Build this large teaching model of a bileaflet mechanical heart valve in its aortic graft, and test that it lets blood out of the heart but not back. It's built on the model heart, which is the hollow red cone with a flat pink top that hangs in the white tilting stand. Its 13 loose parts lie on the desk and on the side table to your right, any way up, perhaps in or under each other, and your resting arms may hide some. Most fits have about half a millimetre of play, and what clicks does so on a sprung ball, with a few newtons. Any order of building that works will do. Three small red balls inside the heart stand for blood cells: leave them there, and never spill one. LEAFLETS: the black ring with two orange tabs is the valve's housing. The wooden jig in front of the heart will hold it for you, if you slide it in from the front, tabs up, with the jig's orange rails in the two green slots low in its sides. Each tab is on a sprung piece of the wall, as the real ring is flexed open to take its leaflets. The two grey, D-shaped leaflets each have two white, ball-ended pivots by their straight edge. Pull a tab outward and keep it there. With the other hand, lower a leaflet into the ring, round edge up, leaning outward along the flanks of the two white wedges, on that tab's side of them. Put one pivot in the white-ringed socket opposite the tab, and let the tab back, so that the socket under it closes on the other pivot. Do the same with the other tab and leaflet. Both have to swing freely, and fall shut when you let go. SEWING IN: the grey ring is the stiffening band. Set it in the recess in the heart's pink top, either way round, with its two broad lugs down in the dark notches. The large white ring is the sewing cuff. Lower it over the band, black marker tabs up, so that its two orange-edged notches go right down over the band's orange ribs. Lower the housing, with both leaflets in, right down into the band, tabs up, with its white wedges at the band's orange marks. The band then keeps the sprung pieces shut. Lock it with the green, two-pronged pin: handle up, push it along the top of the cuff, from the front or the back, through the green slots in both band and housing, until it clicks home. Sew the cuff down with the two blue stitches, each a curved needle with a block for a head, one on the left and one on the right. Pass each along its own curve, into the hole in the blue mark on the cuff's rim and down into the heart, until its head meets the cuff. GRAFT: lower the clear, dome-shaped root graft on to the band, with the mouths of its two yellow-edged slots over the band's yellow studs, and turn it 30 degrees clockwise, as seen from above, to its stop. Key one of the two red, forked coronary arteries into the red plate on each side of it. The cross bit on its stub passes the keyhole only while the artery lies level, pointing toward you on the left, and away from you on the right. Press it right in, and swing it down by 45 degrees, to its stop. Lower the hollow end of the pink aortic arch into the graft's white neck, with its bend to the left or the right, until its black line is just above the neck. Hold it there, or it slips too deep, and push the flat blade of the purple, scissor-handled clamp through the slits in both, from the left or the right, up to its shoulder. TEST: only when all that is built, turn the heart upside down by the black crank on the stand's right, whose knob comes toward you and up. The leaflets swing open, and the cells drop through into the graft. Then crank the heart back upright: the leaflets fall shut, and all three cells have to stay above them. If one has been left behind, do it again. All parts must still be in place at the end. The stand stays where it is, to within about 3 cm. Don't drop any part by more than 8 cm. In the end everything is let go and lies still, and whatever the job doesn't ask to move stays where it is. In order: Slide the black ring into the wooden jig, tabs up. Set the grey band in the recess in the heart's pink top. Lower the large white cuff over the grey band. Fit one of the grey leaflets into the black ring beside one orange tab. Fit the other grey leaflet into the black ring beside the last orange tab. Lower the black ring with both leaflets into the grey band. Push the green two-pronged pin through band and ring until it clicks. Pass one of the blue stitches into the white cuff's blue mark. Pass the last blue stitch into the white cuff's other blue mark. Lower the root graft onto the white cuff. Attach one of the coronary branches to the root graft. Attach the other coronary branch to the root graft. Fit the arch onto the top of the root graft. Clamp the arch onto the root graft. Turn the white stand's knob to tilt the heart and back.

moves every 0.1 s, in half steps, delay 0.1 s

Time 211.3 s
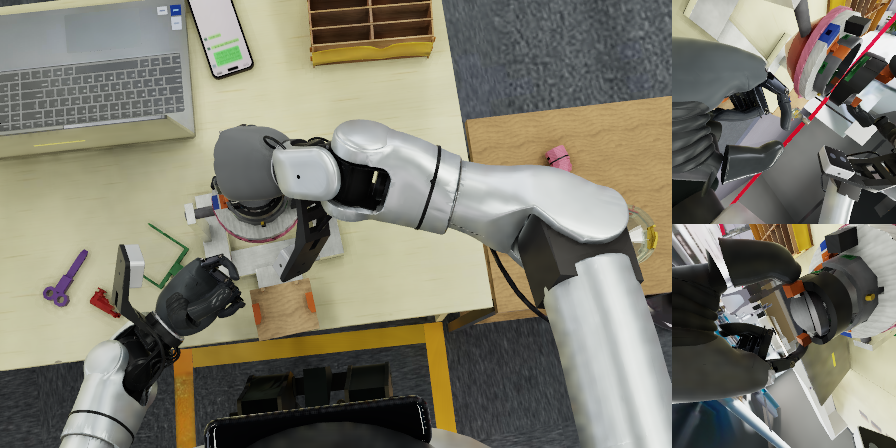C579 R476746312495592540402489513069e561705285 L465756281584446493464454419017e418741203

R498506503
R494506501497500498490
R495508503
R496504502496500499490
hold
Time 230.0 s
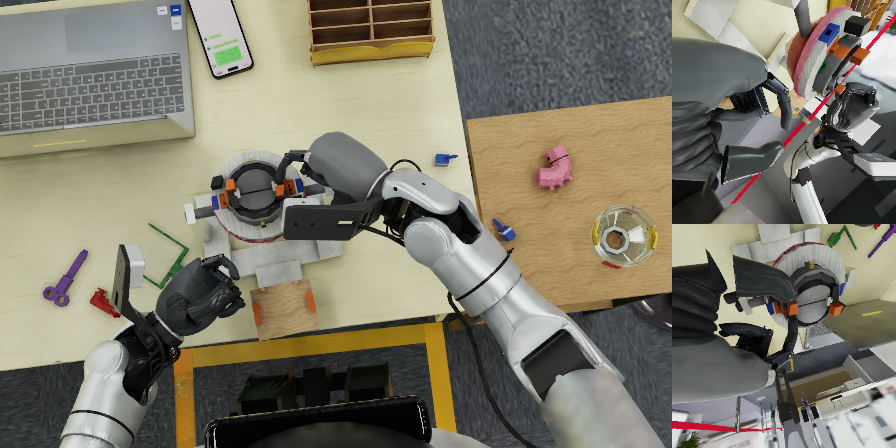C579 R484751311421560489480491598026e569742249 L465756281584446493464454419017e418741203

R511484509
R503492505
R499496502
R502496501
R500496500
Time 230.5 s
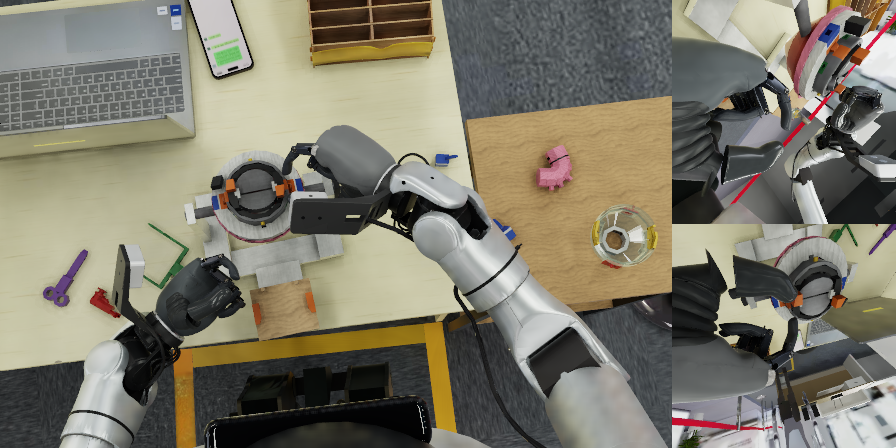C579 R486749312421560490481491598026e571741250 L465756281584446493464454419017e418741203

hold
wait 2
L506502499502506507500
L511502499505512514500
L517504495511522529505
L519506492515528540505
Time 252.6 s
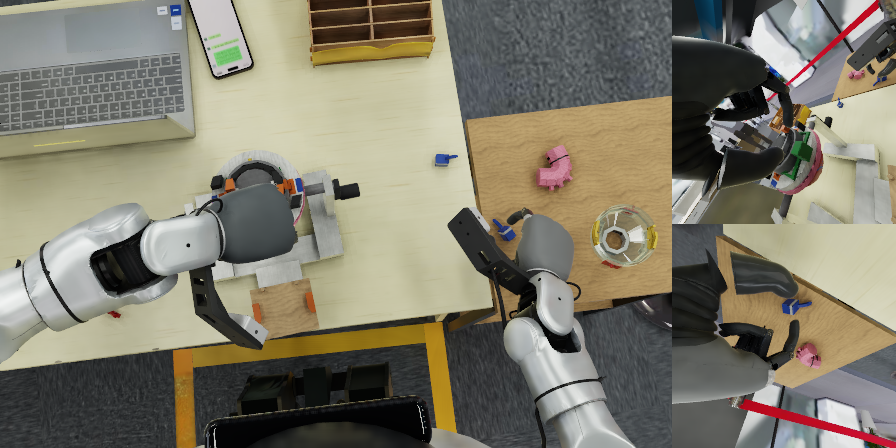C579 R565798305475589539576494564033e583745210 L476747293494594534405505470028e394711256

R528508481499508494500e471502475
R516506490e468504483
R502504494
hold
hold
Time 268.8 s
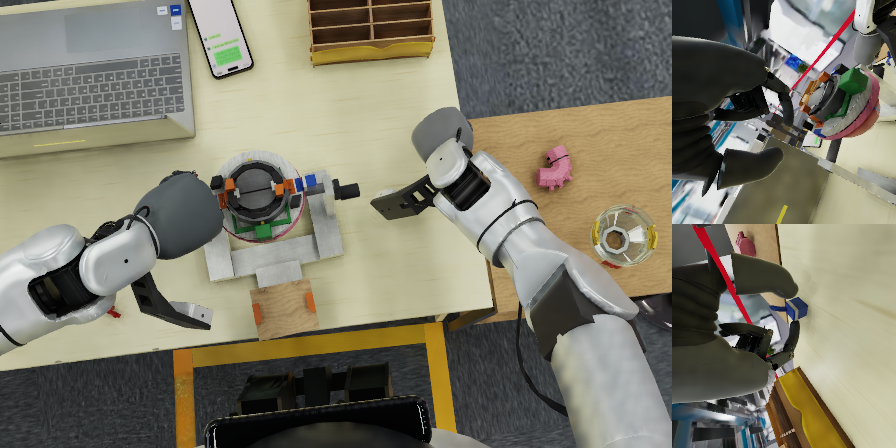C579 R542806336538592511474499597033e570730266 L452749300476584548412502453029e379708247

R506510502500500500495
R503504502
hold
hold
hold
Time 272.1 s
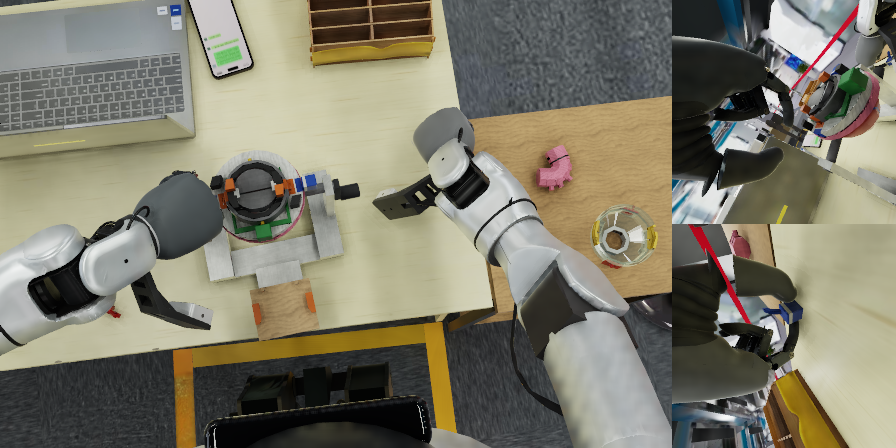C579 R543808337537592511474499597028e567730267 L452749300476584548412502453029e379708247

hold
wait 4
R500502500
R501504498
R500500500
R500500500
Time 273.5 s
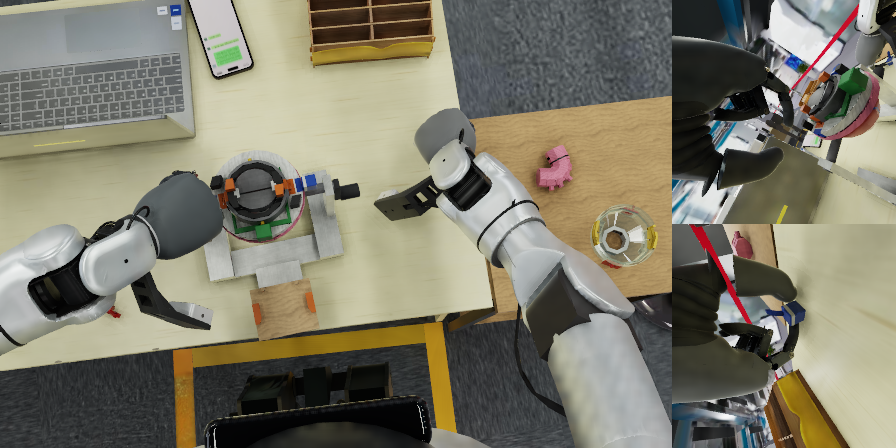C579 R544808336538592511474499597028e568730267 L452749300476584548412502453029e379708247

hold
R499500502500500500473
R499500502500500500473
R500500500500500500489
R500500500500500500489
R500500500500500500489
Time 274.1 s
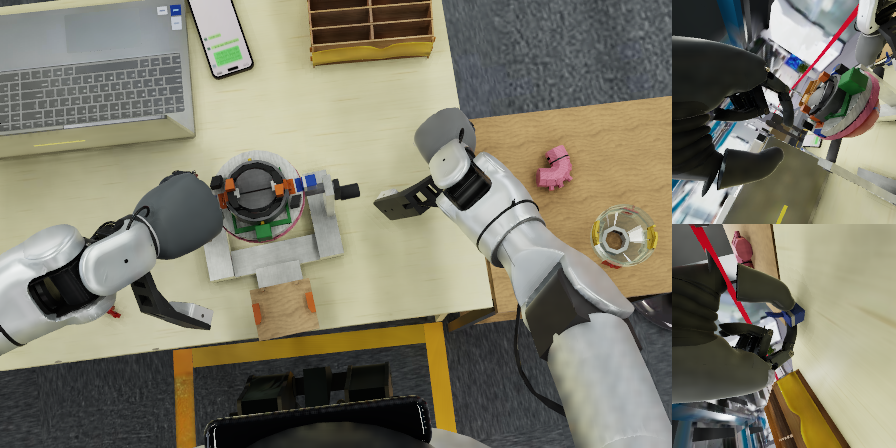C579 R544808336538592511474499597014e570730267 L452749300476584548412502453029e379708247

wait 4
R500486500
R500472500
R502464501
R502460501
R502466501
R502474501
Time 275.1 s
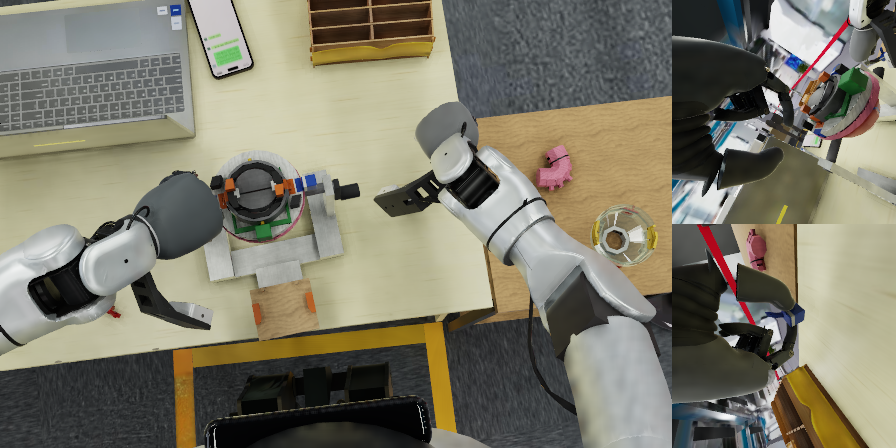C579 R543800336538592511474499597014e575730266 L452749300476584548412502453029e379708247

R503488500
R502496501e508492506
Re505494507
R502496504
hold
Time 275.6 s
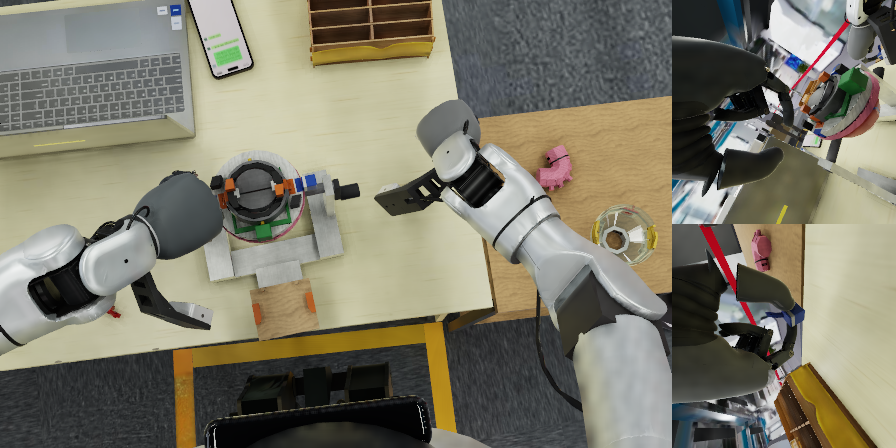C579 R543798336537592511474499597014e577729266 L452749300476584548412502453029e379708247

hold
hold
hold
R495506486
R492512471500502503490
R491522437499508504490
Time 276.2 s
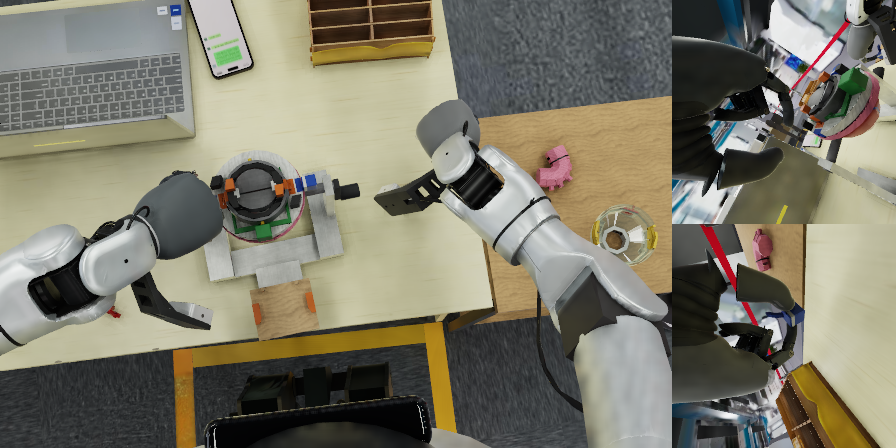C579 R543798335538592512475498597014e578730264 L452749300476584548412502453029e379708247

R494526414502514504490
R507522401503518502490
R519514401503520502490
R529504418504518501490
R531498435504516498490e516528418
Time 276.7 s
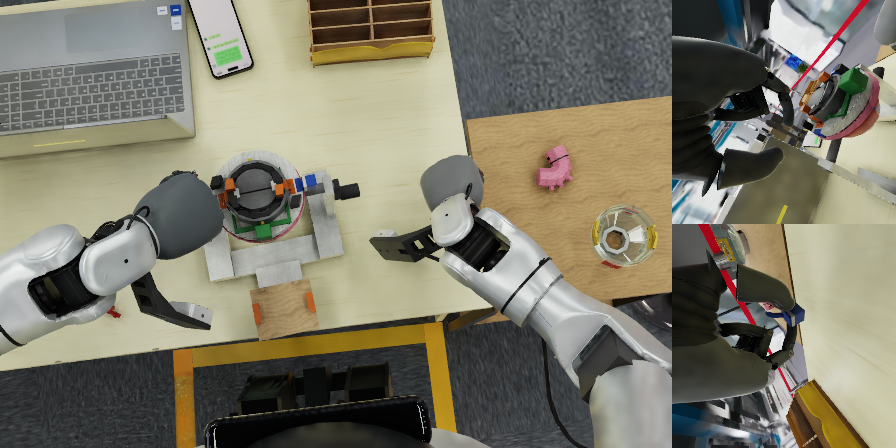C579 R544801315537592511489493599014e585739249 L452749300476584548412502453029e379708247

R524502460502512497490e498524438
R511514470499508502490
R503520487
R501524496
R500528497e482508491
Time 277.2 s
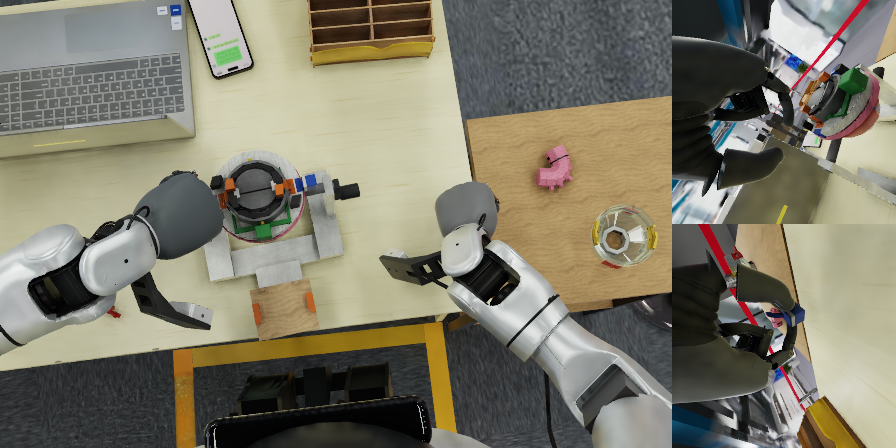C579 R549803308539592510497491600014e586742238 L452749300476584548412502453029e379708247

R498526496e482508491
R498518493
R500506497
hold
hold
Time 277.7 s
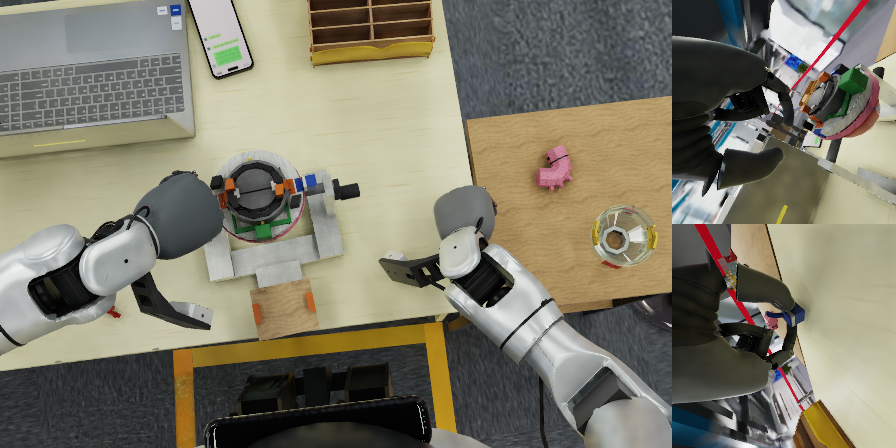C579 R549807307539592510496491600014e584743237 L452749300476584548412502453029e379708247

R498504499
R498506499
R500506500
R500504500
R500504500
R500504500
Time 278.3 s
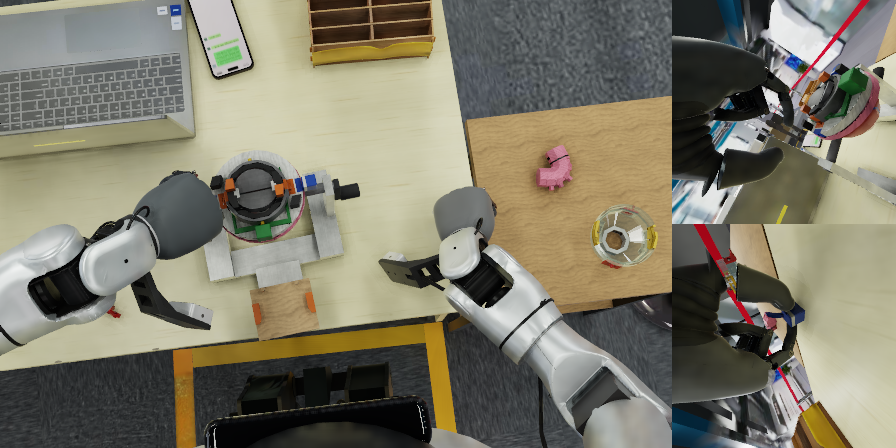C579 R549808307539592509497491600014e584743237 L452749300476584548412502453029e379708247

R500504500
R500500500
hold
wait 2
R500500500500500500514
R500500500500500500514
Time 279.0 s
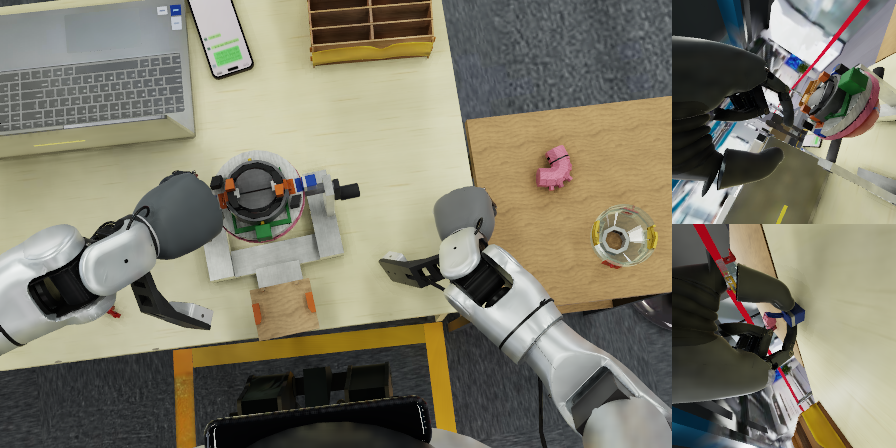C579 R549808307539592509497491600014e584743237 L452749300476584548412502453029e379708247

R500500500500500500510
hold
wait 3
R500500503
R501500506
R499492504
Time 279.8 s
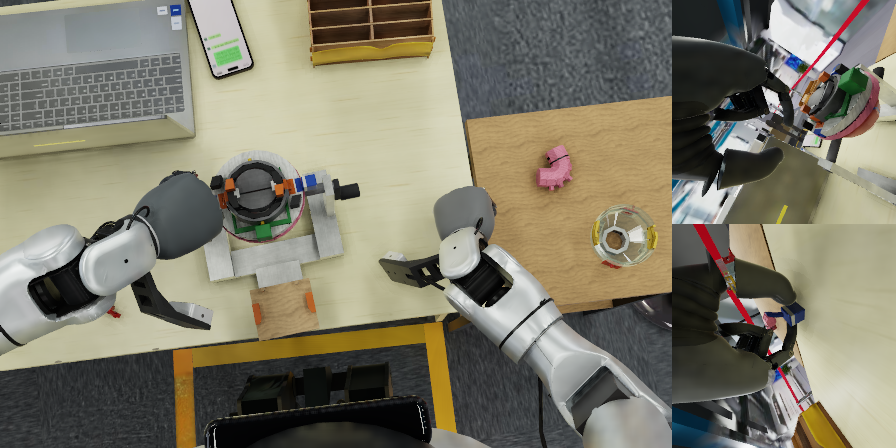C579 R549808308539592509497491600021e584743237 L452749300476584548412502453029e379708247

R495482503
R493470505
R495462509
R495466509
R497472508
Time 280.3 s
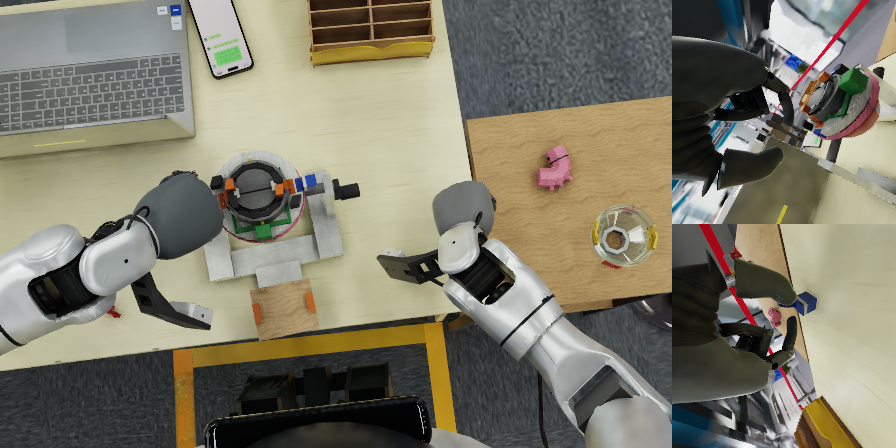C579 R548802308539592509496492600021e584743238 L452749300476584548412502453029e379708247

R499484504
R502494504
hold
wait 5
R495498506503496502500 L512500491495500493500
R492498514505490504500 L522502484491502485500
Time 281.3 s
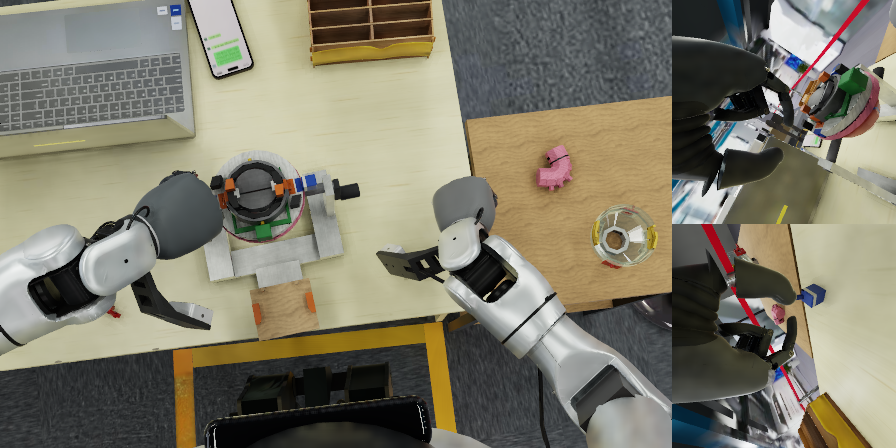C579 R547800309538592510496491600021e585743238 L452749300477585548412502453029e379709247

R488498519508480503505 L545498469481504470500
R486496524510474503505 L561496459472504458500
R487492523510466503507 L566488455469500453500
R487490520510460503506 L567482456467498448500
R494490508510458500508 L561472464466496446505
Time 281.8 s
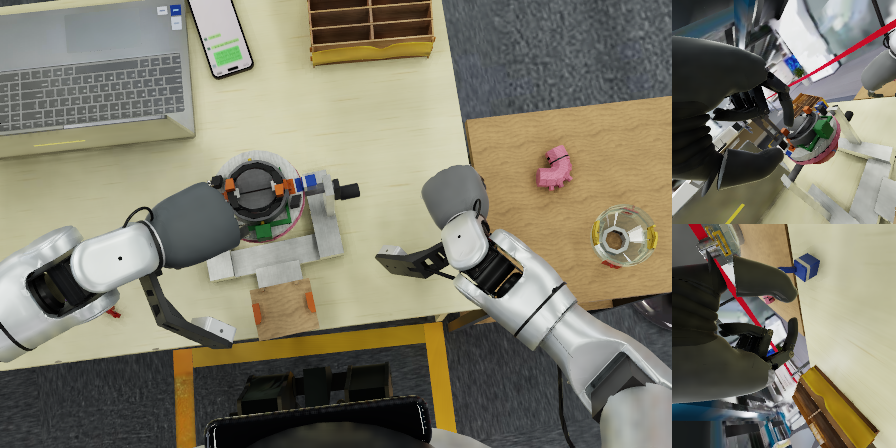C579 R542797315528592527470481594028e591739243 L467744291513596527417525451029e383716242

R496490499508456499506e551460535 L555468472466492446505
R497494488505456497507e552456538 L545462485468488447505
R502492484504454495506 L539458490467486448500
R502498471501454496508 L527456501467482448500
R505502468499456494506 L522456507467480448500
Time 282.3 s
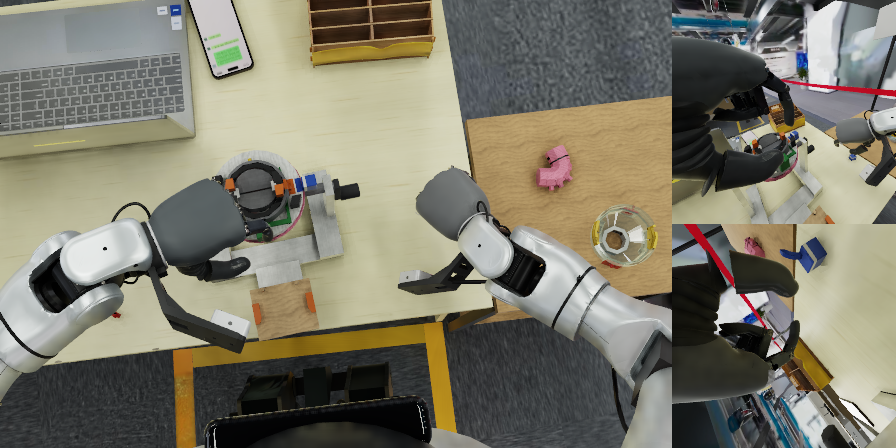C579 R541796312515591539438478575036e601731250 L476733288552585506438543434033e388725236

R509506466497456495506e527466521 L512462517465478450500
R512506469495456493505e523468523 L506464522464476452500
R522510479494460488500 L494470531465474454500
R521510483494464488500 L488474534463472456500
R522510492495468491500 L483484538465472460500
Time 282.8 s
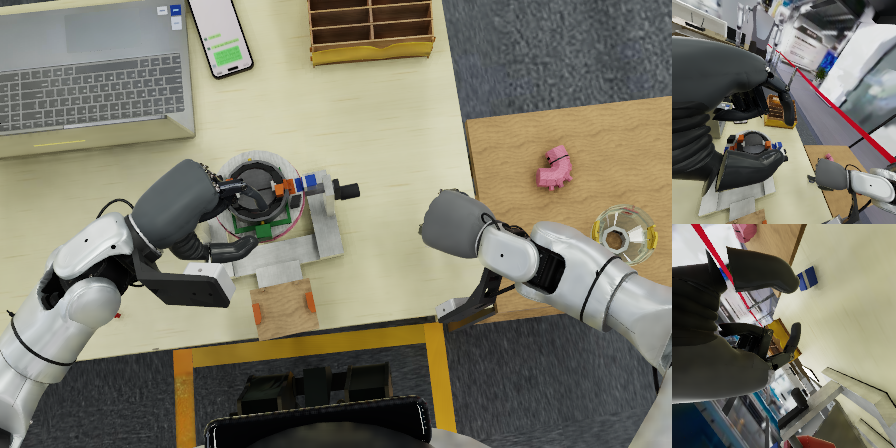C579 R543797304505592539413485546042e606724254 L476722295584555500475538411033e396732228

R521508499495474491500 L481490534467476464500
R521506506497480490500 L481498531472480471500
R517504508499482492500 L483502525477482477500
R512504504498486493500 L488504516484486485500
R508504503498490496500 L491502511490492490500
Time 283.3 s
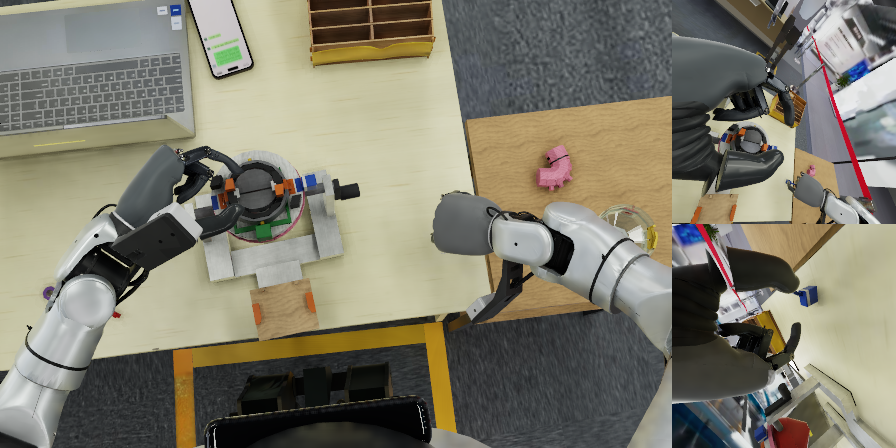C579 R548799304504593537404493527042e606722257 L471720303595532507501518402033e403736223

R503504502 L495500506495496493500
L500500503
hold
hold
hold
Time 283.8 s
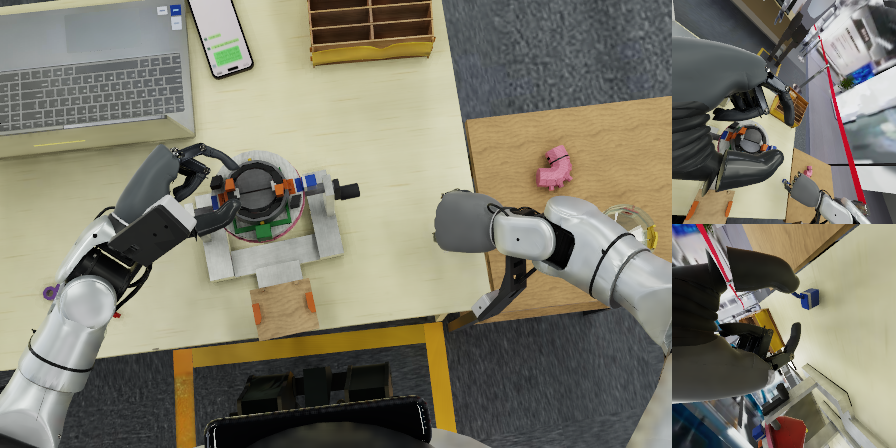C579 R549799304503593536403494524042e605722258 L470720304595528509504515401033e404737222

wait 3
R501512506500500500496
R501524511
R500528513498498499500
R499528512
R499522512
R498516509
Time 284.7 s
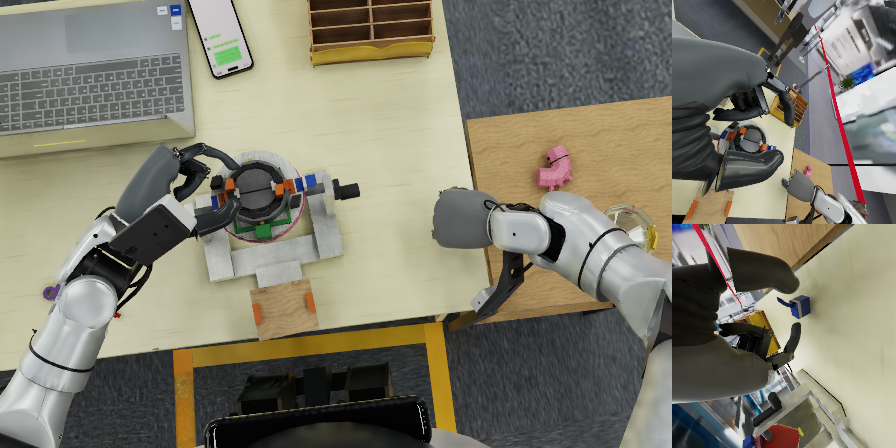C579 R549805307504593536403495523041e600724260 L470720304595528509505515401033e404737222

R499514507498498499493
R498512506498498499493
R499506504
hold
hold
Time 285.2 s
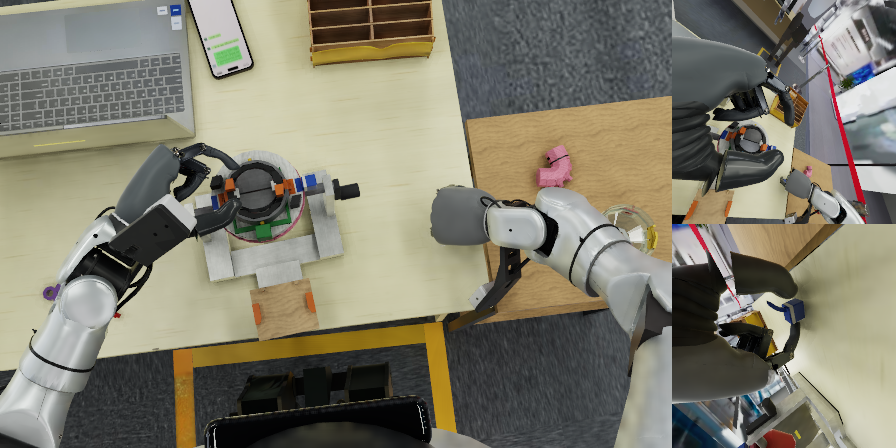C579 R549808308504594535403496522034e597725261 L470720304595528509505515401033e404737222

hold
hold
R500502500
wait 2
R500502500
R500504500
R498504499
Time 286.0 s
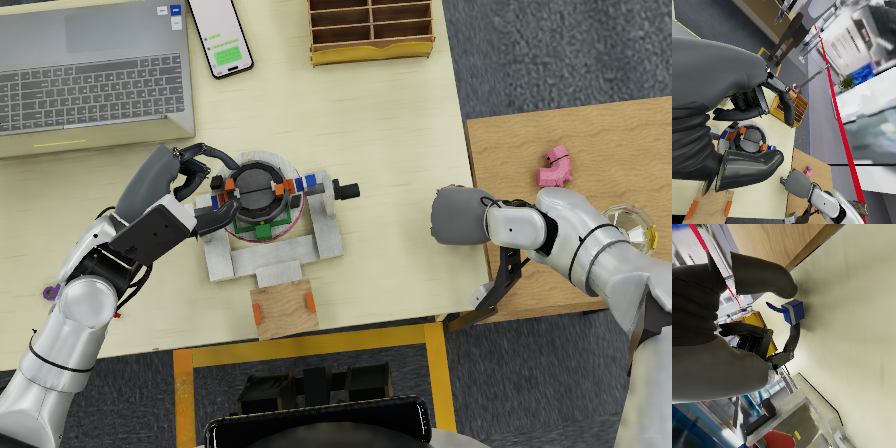C579 R549808308504594535403496522034e597725261 L470720304595528509505515401033e404737222

hold
R500500500
hold
R501498498
hold
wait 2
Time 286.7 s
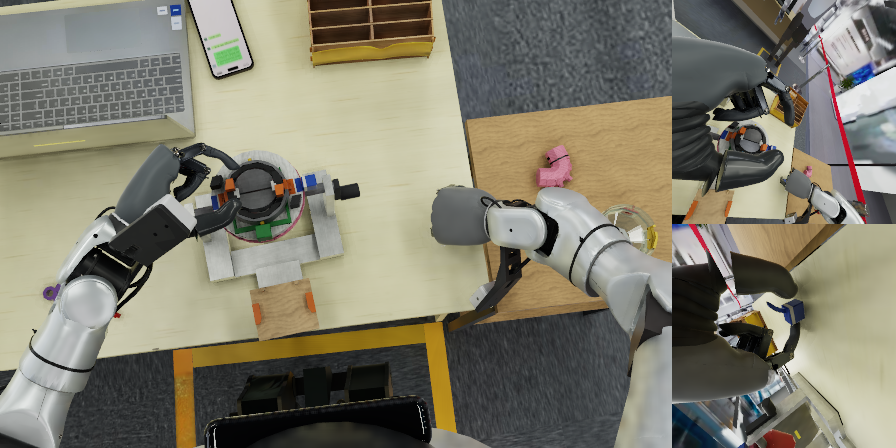C579 R549808308504594535403496522034e597725261 L470720304595528509505515401033e404737222

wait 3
R500502500
R498504499
R500502497
R500502497
hold
hold
R500502500500500500467
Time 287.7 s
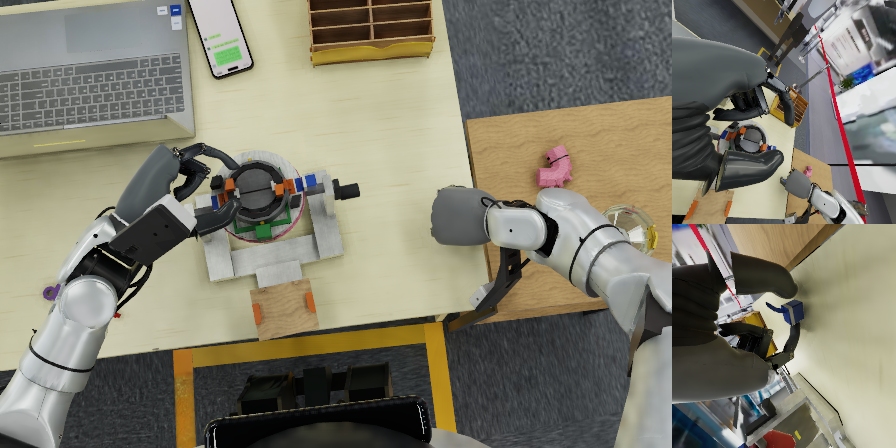C579 R549808308504594535403496522034e597726261 L470720304595528509505515401033e404737222

R500500500500500500467
R500500500500500500485
R500500500500500500485
R500500500500500500485
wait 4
R500486500
R500474500
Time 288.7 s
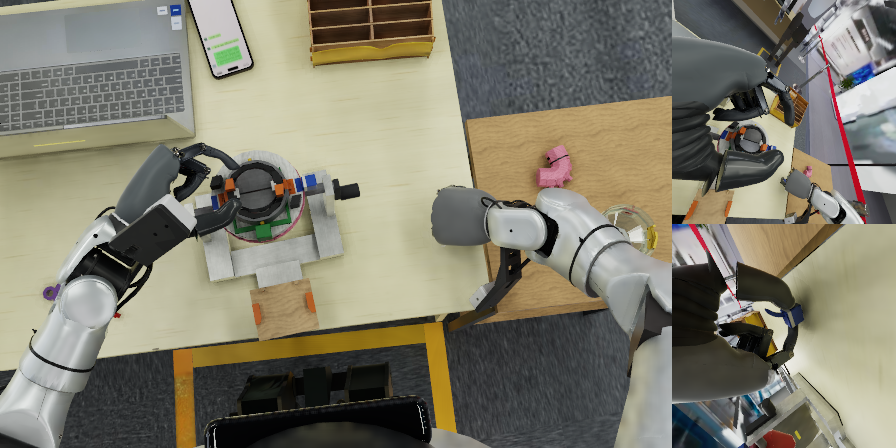C579 R549808308504594535403496522017e597725261 L470720304595528509505515401033e404737222

R502462501
R501456506
R501462506
R501468506
R501482506
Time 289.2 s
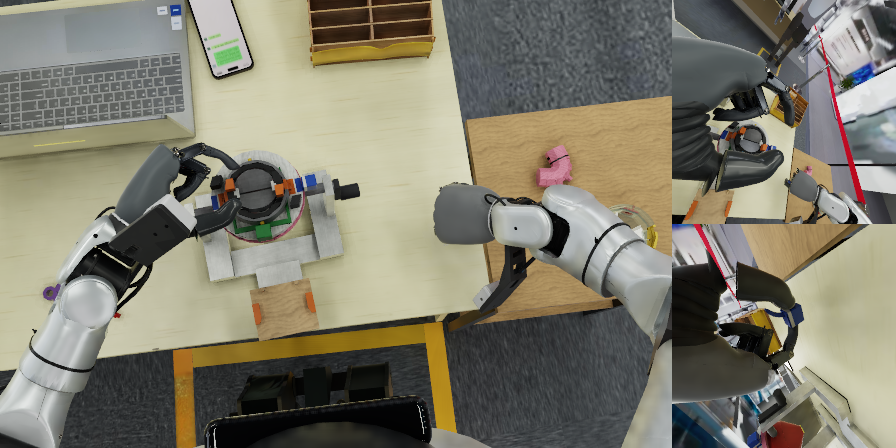C579 R549800307504594535403496522017e602722261 L470720304595528509505515401033e404737222

R501492506
R499496504
R499496504
R499496504
R499496504
R500496503
hold
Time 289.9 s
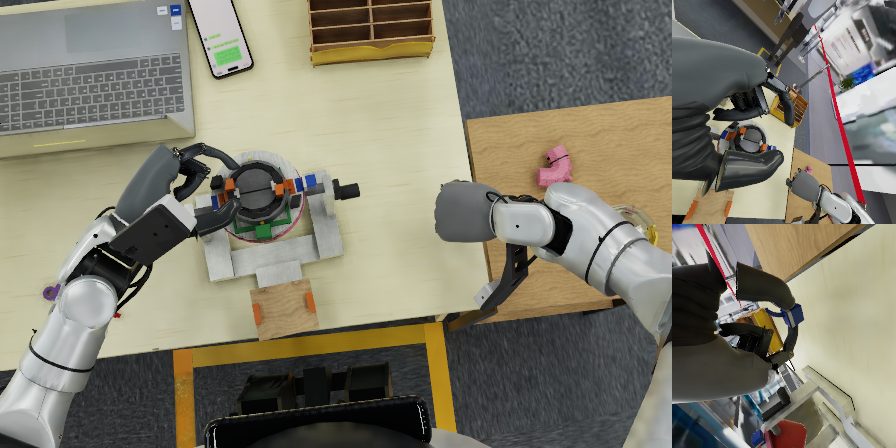C579 R549799308504594535403496522017e603721261 L470720304595528509505515401033e404737222

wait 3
R484494500500500503490 L486512499499502504500
R470486499502502504490 L472522496498502509500
R441472497504502511490 L443540491495504516500
R421460494506504515490 L423554485493508522500
R407448488506504518490 L402564479491508528500
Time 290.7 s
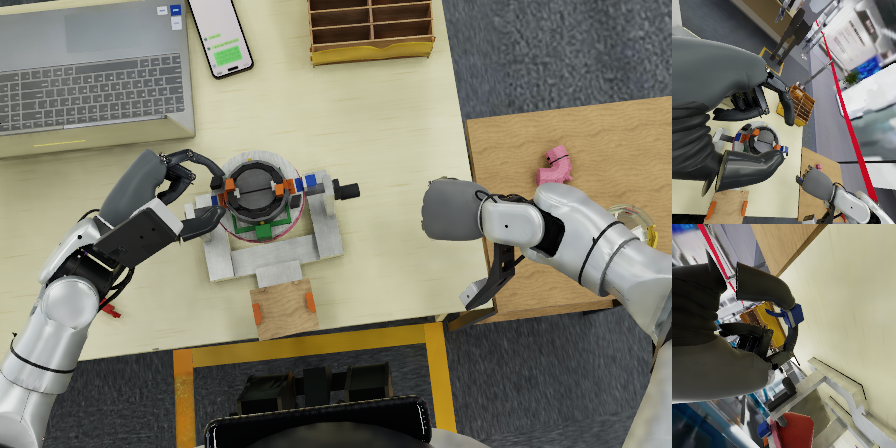C579 R541794308500593537403490524017e603721261 L463726303593535505501513401033e398735220

R401440483505504519490 L390566472488508531500
R402432482504504521490 L383560464485510532500
R405428479506504522490 L381554460484510530500
R410426478506504522490 L381546455485510529500
R412422476504504524490 L380538449482510529500
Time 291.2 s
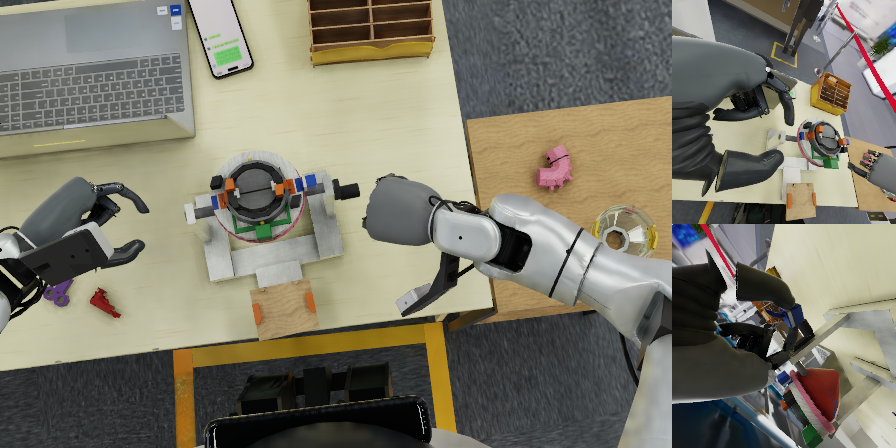C579 R517777305486589543408472528017e599724262 L436740295582556492490500401033e378726214

R413420478503506525490 L393526452479510524500
R413420478503506525490 L405518456479510517500
R412420479505504527490 L491504495486510492500
R409420480503504528490 L571494536492508468500
R408428481501506528490 L619476550498512458500
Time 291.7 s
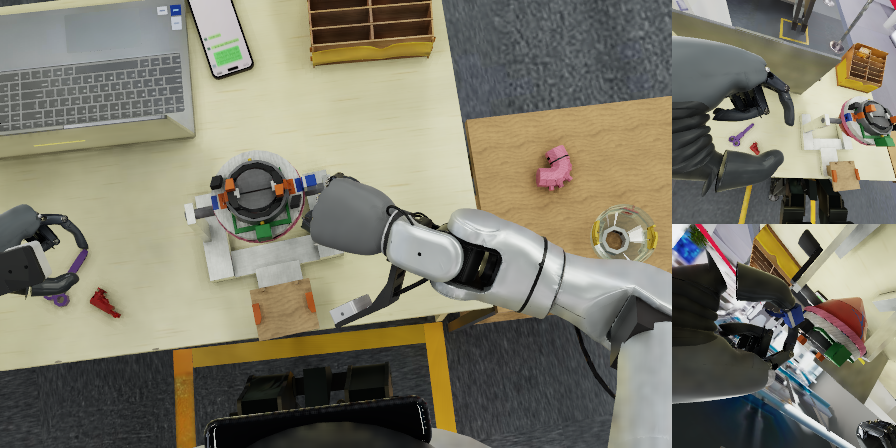C579 R495756300469582548419451531017e591727263 L421745288577559475481484403033e368717211

R405434482499504527490e438510517 L623466551501514460500
R412446482500504523490e438504517 L612462542500514467500
R420454485502504517490 L601462533499514472500
R434468484500502513490 L583466524502514478500
R446474485499500512490 L568470517501512483500
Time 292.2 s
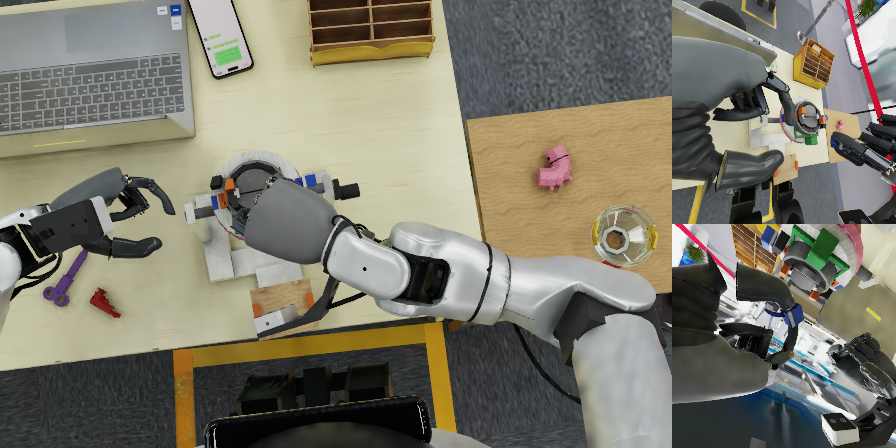C579 R474741297455574550432435534017e576730266 L448739297587534464466489407033e384727226

R463486492499502507490 L546476513501508488500
R474490495 L532482507501506493500
R488498496e491494508 L518490504
R494500498e499492507 L507496501
R500502500
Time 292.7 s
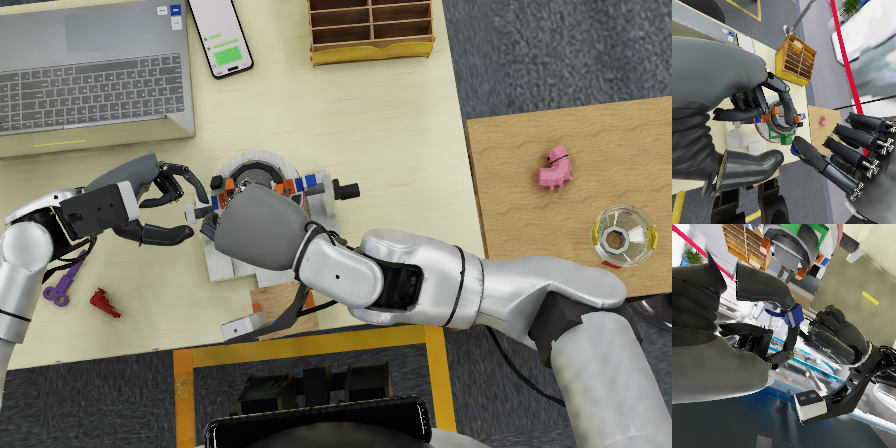C579 R466737295452572550435432535017e569730267 L457735299587528460461492408033e391728232

hold
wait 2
L513502493
L526504483501500498500
L532506479
L528508481
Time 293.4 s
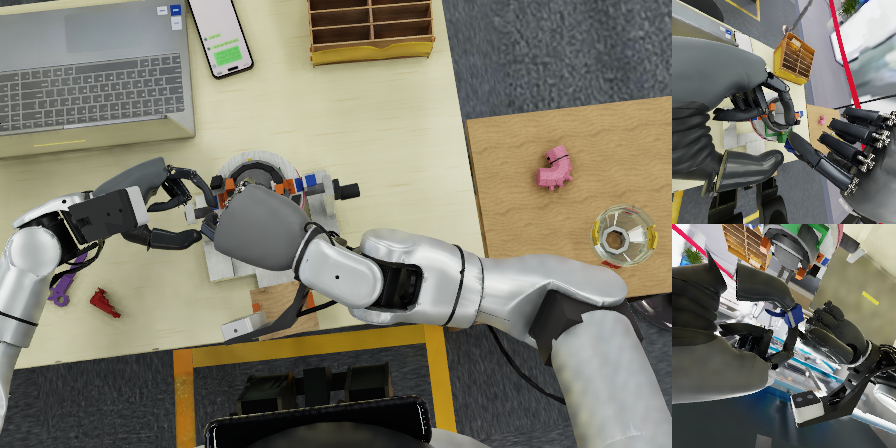C579 R466737295452572550435432535017e569730267 L460736297587528460460492408034e392729231

L523506487501500498496
L520506490
L512502494
L505500497
hold
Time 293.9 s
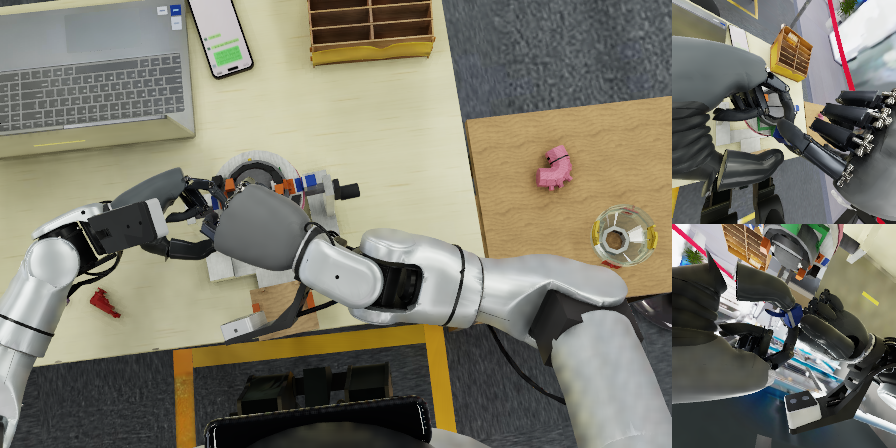C579 R466737295452572550435433535017e569730267 L464737295587527460460493408032e394731229

hold
L501500498500500500469
L501500498500500500469
L500500500500500500490
L500500500500500500490
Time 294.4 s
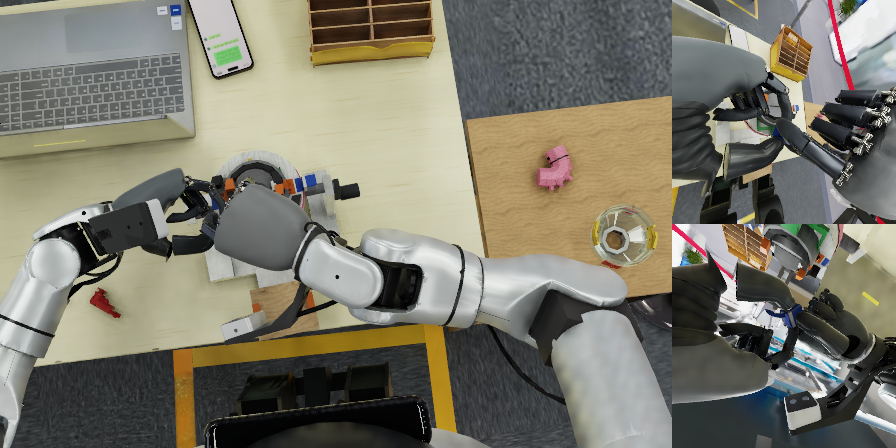C579 R466737295452572550435433535017e569730267 L465737295588527460460493408013e394731229

L500500500500500500490
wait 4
R500500500499500502514
hold
hold
R500502500500500500493
R500502500500500500492
hold
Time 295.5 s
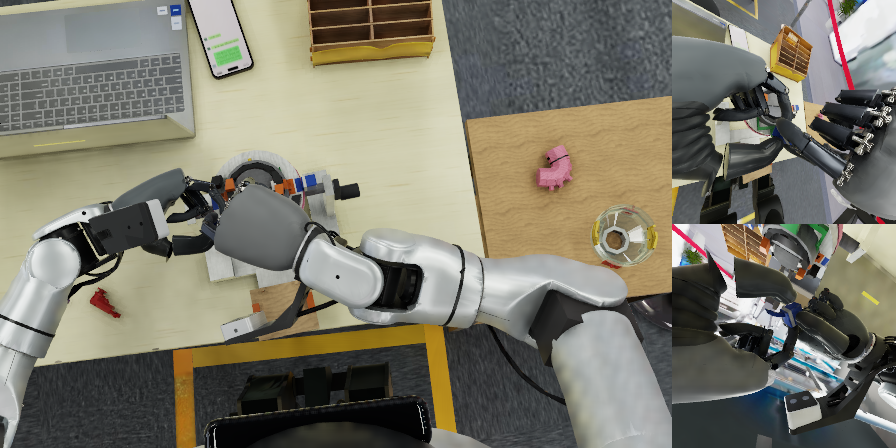C579 R466737295452572550435432535022e569730267 L465737295587527460460493408013e394731229

hold
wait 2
R498498503500500500513
R493494505500500500513
R497490498500500500507
R501482488
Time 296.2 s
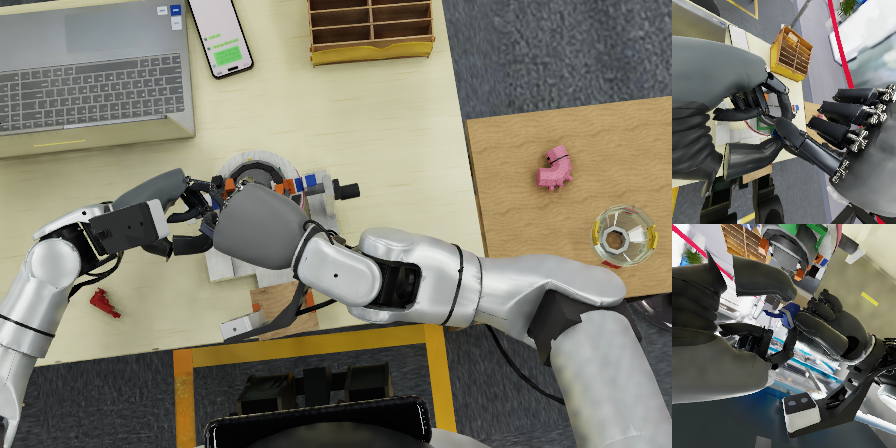C579 R466738295452572550435433536028e569730267 L465737295587528460460493408013e394731229

R504478482
R505478481
R507474475
R509470472
R507474475
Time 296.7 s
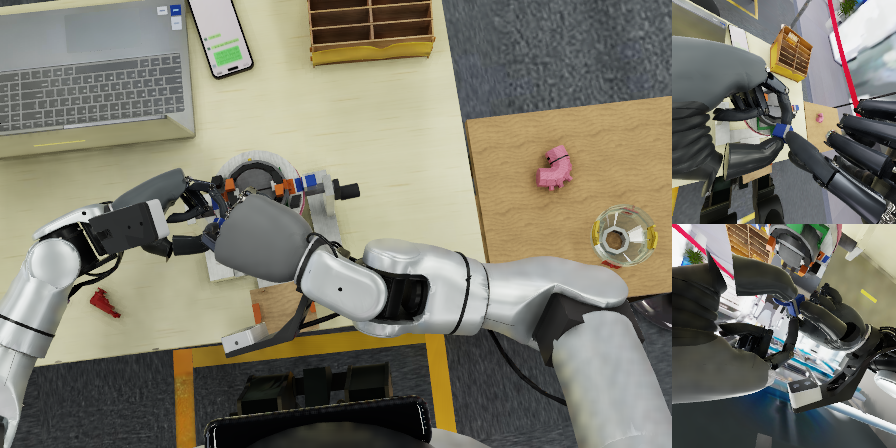C579 R467733290453572550435433535029e570730267 L465737295587527460460493408013e394731229

R506480479
R503488490e505494507
R500492497e504492508
R498494499
R498494499
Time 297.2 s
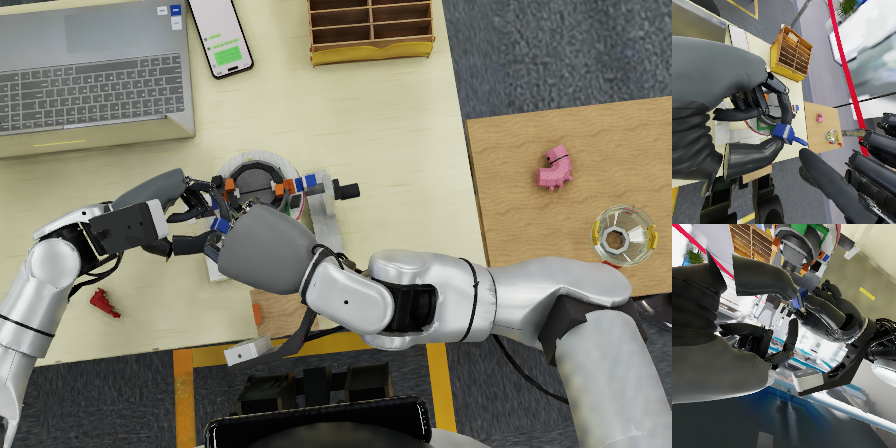C579 R469730287452572550435433536029e571730267 L465737295587527460460493408013e394731229

R498494499
R498494499
R500496497
hold
hold
hold
